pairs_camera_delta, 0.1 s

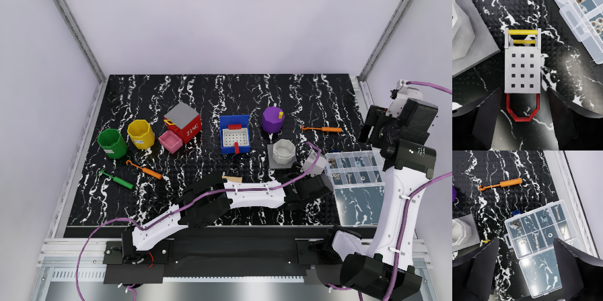R 417 -46 793, 22 -38 90, 97 22 -14, 62. L 268 112 996, 38 -30 87, 88 40 -25, 58. Camera 952, -1 -51 -86

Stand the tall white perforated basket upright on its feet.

R: position x=+0 y=+0 z=+0 grip=+1 | L: position x=+5 y=-4 z=+12 rotation rx=+0.1 ry=+0.7 rz=+0.1 grip=+1
